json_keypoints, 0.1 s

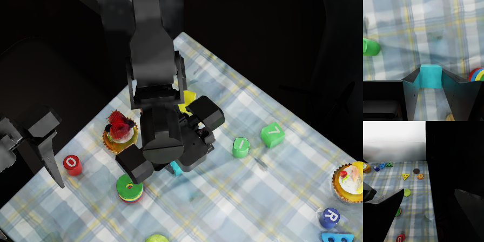R 355 -254 266, 75 -1 -66, -2 -100 -1, 86. L 378 -15 19, 29 -2 -96, -15 -99 -3, 26. Camera 634 -275 921, -31 32 -90, 72 69 0
{"right": {"points": [264.9, -253.5, 345.7, 355.8, -201.2, 266.8, 353.8, -307.2, 265.5]}, "left": {"points": [342.8, -12.8, 134.1, 374.2, -37.9, 18.6, 381.2, 7.9, 19.9]}}

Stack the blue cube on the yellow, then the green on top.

{"left": {"points": [341.9, -12.5, 140.6, 373.7, -34.6, 25.3, 379.8, 5.0, 26.3]}}
